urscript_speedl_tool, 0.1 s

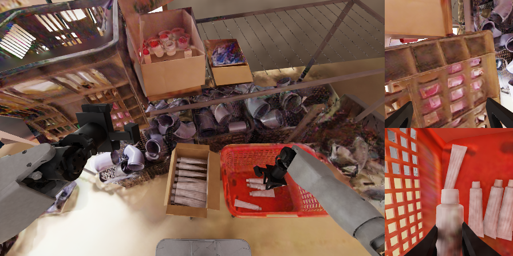R 354 913 235, -26 90 -36, -1 37 93, 23. L -220 436 294, 7 56 82, 4 82 -57, 78. Base. Head 0 58. Camera 1422, 0 85 52, 100 0 0

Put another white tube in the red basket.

speedl(in_tool([-0.081, 0.040, 0.264, 0.18, -0.09, 0.04]), a=5) # right
rq_move(226) # right
speedl(in_tool([0.000, 0.000, 0.000, 0.00, 0.00, 0.00]), a=5) # left
rq_move(34) # left
set_base([0.000, 0.000, 0.00])
set_head([0.00, 0.00])
